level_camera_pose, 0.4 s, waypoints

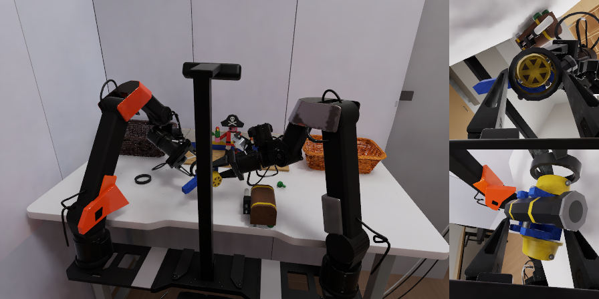R -32 414 765, -94 33 9, 33 82 47, 58. L -91 427 820, 77 41 -49, 64 -56 53, 58. Camera 520, 0 41 91, 100 -1 0
R492604441406533509533582547058 L477607455577541451564444553058

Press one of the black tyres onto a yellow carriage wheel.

R492604441406533509533582546018 L478606454577540451563444553017
